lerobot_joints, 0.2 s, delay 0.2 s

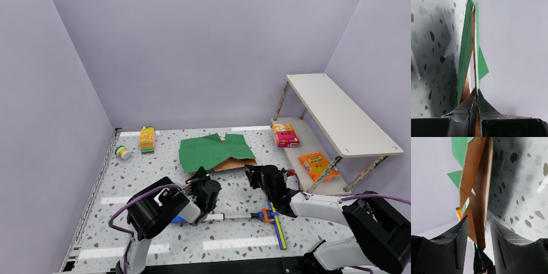R joints 29 83 28 27 22 99, 363 -145 109, 90 6 -44, -44 -7 -90, 28. L joints -50 117 44 54 -66 -106, 388 63 94, 95 29 -14, 14 2 99, 3. Camera -89 68 812, 68 -4 -73, -6 -100 0
{"right_j1.pos": 29.2, "right_j2.pos": 82.7, "right_j3.pos": 27.8, "right_j4.pos": 27.0, "right_j5.pos": 22.2, "right_j6.pos": 99.1, "right_grip.pos": 33, "left_j1.pos": -50.1, "left_j2.pos": 117.4, "left_j3.pos": 43.7, "left_j4.pos": 54.5, "left_j5.pos": -66.0, "left_j6.pos": -106.2, "left_grip.pos": 3}

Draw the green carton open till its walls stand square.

{"right_j1.pos": 27.3, "right_j2.pos": 86.3, "right_j3.pos": 29.1, "right_j4.pos": 26.2, "right_j5.pos": 17.8, "right_j6.pos": 99.3, "right_grip.pos": 33, "left_j1.pos": -50.1, "left_j2.pos": 117.4, "left_j3.pos": 43.7, "left_j4.pos": 54.5, "left_j5.pos": -66.0, "left_j6.pos": -106.2, "left_grip.pos": 0}
